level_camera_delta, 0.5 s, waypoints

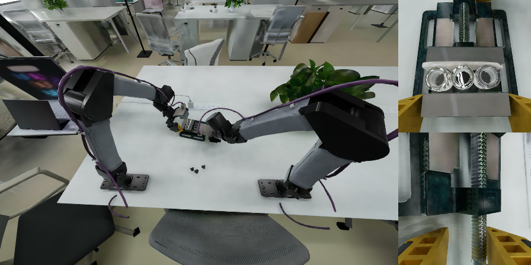R 61 531 358, -26 76 60, 20 -57 80, 33. L -100 516 404, 62 77 -16, -25 0 -97, 80. Camera 554, -1 83 55, 100 2 0

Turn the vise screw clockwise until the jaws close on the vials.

R502473510548510493477 L500500499500501500490
